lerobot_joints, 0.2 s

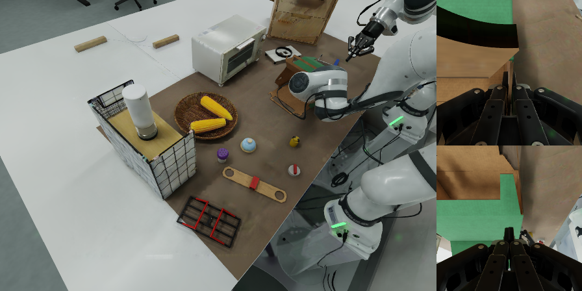R joints 8 -29 6 -151 53 125 82, 380 -137 190, 8 65 -75, -99 12 0, 0. L joints -38 -5 14 -146 -72 126 128, 378 63 66, -11 -77 -62, -99 12 2, 4. Camera 241 956 716, 35 -45 -82, -73 -68 6
{"right_j1.pos": 8.2, "right_j2.pos": -29.4, "right_j3.pos": 5.8, "right_j4.pos": -150.9, "right_j5.pos": 52.7, "right_j6.pos": 125.3, "right_j7.pos": 81.8, "right_grip.pos": 1, "left_j1.pos": -38.1, "left_j2.pos": -4.6, "left_j3.pos": 14.2, "left_j4.pos": -145.8, "left_j5.pos": -71.6, "left_j6.pos": 126.2, "left_j7.pos": 128.1, "left_grip.pos": 5}

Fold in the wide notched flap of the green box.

{"right_j1.pos": 8.2, "right_j2.pos": -29.4, "right_j3.pos": 5.8, "right_j4.pos": -150.9, "right_j5.pos": 52.7, "right_j6.pos": 125.3, "right_j7.pos": 81.8, "right_grip.pos": 0, "left_j1.pos": -36.3, "left_j2.pos": -1.4, "left_j3.pos": 16.7, "left_j4.pos": -145.1, "left_j5.pos": -74.6, "left_j6.pos": 119.3, "left_j7.pos": 133.2, "left_grip.pos": 0}
